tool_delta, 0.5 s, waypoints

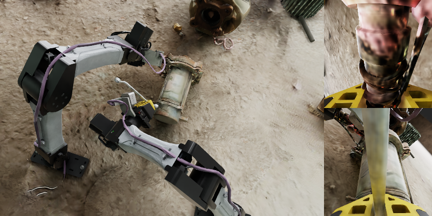R 7 620 285, 52 15 84, 68 -67 -30, 8. L -28 658 536, 17 77 62, -17 64 -75, 27. Camera 747, 8 91 40, 100 -9 0

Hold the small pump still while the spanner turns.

R499499499500500499492 L500500500500500500473
